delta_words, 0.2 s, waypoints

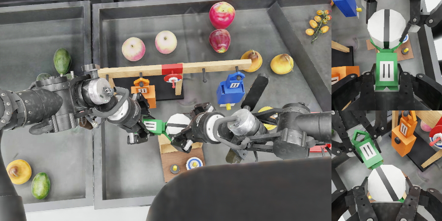R 35 831 242, -50 83 26, 54 6 84, 68. L -43 838 244, 43 90 -1, -3 0 -100, 39. Camera 1053, 0 94 33, 100 0 0

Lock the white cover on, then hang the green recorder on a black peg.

R left 1 cw 1 close 11 L right 0 tipaway 0 close 39
